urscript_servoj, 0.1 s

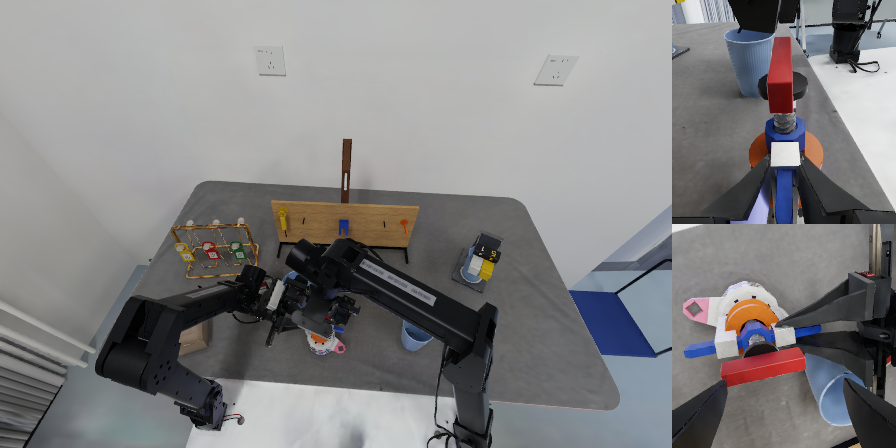R joints 62 111 115 -79 0 -102, 204 64 203, 8 20 -98, 27 94 22, 70. L joints -11 87 37 -25 73 76, 204 90 119, -13 -95 -30, -99 13 -1, 16. Camera -101 2 845, 67 4 -75, 7 -100 1
servoj([1.0851, 1.9338, 2.0058, -1.3851, -0.0044, -1.7852]) # right
rq_move(58) # right
servoj([-0.1906, 1.5107, 0.6538, -0.4352, 1.2681, 1.3274]) # left
rq_move(210) # left

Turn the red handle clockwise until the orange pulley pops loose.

servoj([1.1016, 1.9951, 2.0833, -1.4895, 0.0350, -1.9003]) # right
rq_move(255) # left
